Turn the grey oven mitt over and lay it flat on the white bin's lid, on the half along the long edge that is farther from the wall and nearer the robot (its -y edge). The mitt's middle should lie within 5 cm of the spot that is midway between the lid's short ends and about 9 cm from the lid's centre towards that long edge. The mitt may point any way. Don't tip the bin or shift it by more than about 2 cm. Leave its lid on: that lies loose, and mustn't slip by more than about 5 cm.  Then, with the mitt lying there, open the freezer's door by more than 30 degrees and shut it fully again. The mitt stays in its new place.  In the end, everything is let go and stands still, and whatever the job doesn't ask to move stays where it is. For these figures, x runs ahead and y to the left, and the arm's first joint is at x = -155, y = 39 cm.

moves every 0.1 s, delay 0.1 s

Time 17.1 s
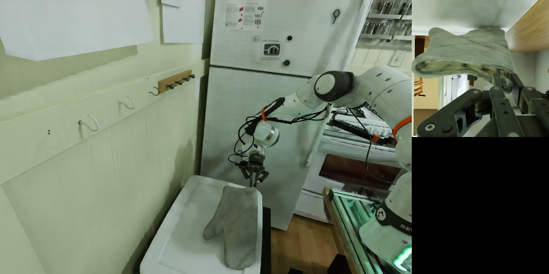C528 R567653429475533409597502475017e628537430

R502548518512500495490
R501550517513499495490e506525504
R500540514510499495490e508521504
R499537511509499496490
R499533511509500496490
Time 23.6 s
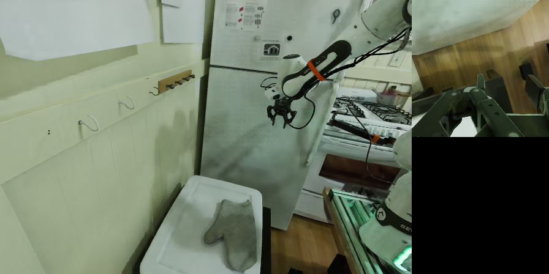C528 R608598493518596521582498444053e639476385

R548435510523500488500
R548435507523499488500
R549436502523497488500
R550436499523496489500
R551437493523494489505
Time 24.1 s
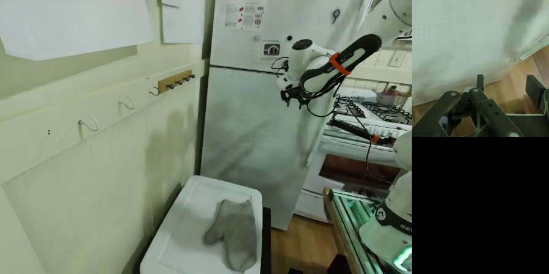C528 R625573501535581548583497445054e642471371

R551438489523493490505
R550439483523491491505e516495435
R548439478522490491500e515498433
R545440473521489493500
R541440470521488494500
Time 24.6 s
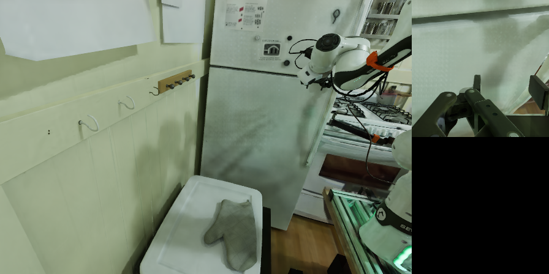C528 R645548503541555573588497452061e646469353

R537440467520487495500
R536440465519487495500
R534440464518487496500
R531440464517487497500
R519462471510491500500
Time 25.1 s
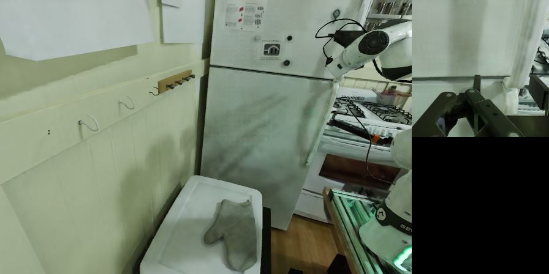C528 R660521496534527590594497466061e649471334

R507484478505494502500
R495501487500496503500e509505486
R489512492498496504500
R491515493497497504500
R494515493497498503500
